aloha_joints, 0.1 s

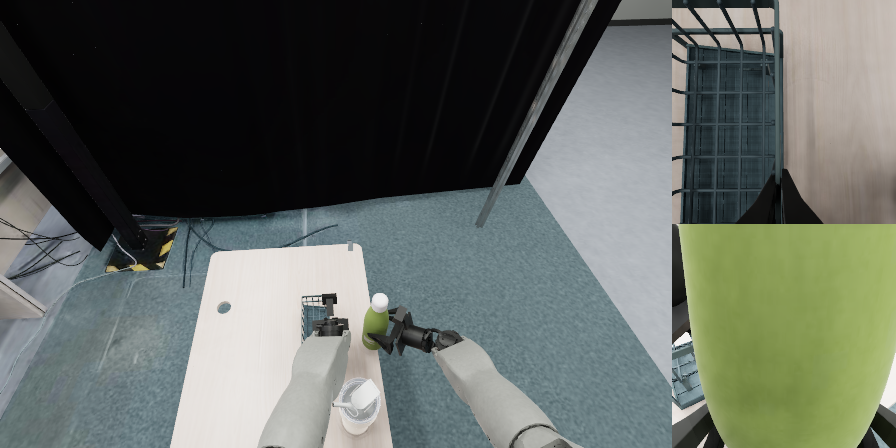R joints -16 -11 25 39 -5 26 45, 575 -62 149, 44 84 -32, 88 -47 -1, 71. L joints 10 -4 -15 -52 18 31 -20, 589 74 96, 49 3 -87, 6 -100 0, 3. Torso joints -92. Base. Camera 158 59 1069, 66 0 -75, 0 -100 0
[0.182, -0.075, -0.254, -0.906, 0.307, 0.536, -0.346, 0.04, -0.274, -0.200, 0.433, 0.682, -0.089, 0.457, 0.788, 0.78, -0.092, 0.000, 0.000, 0.000]

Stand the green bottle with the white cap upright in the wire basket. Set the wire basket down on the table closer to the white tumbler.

[0.182, -0.075, -0.252, -0.904, 0.309, 0.535, -0.345, 0.01, -0.274, -0.200, 0.433, 0.682, -0.089, 0.457, 0.788, 0.33, -0.092, 0.000, 0.000, 0.000]
